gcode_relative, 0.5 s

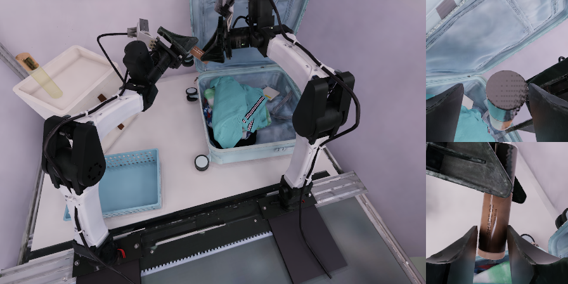R 462 -132 329, 33 93 -17, 94 -32 8, 31. L 498 -87 341, 68 -71 19, -54 -30 79, 68. Camera -116 3 720, 51 -15 -85, -27 -96 0

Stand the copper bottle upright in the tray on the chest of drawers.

T1 G91 G1 X-0.5 Y0.0 Z1.0 A0.0 B0.0 C0.0 S0.0
T2 G91 G1 X0.3 Y0.9 Z0.6 A-0.1 B0.2 C0.0 S68.8
